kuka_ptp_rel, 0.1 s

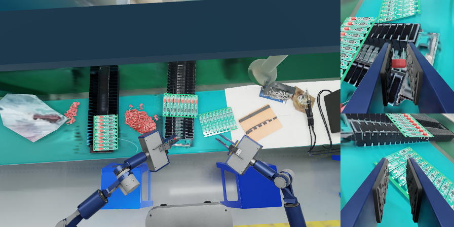R joints -81 72 79 -93 62 45 -69, 567 -148 63, 66 63 -42, 75 -57 33, 18. L joints -126 -73 151 -86 -46 38 33, 576 62 77, 40 -70 -59, -91 -25 -33, 15. Camera 446 88 1162, 22 -1 -97, -6 -100 0

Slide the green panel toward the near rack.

R: PTP_REL {A1 2.42, A2 -1.14, A3 -0.90, A4 1.58, A5 1.98, A6 2.72, A7 -2.34}
R: GRIP(17.4)
L: PTP_REL {A1 -0.01, A2 -2.87, A3 -1.31, A4 1.71, A5 0.17, A6 1.69, A7 3.37}
L: GRIP(0.0)
